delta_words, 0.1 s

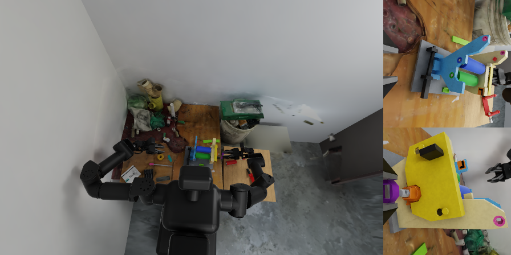R 295 1326 450, -97 26 2, 8 22 97, 30. L -197 1203 443, 77 63 8, 11 0 -99, 30. Camera 1424, 2 88 47, 100 -2 0

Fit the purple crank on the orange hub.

R left 2 away 2 tipnear 2 cw 2 tipleft 1 close 16 L right 0 tipaway 0 open 1
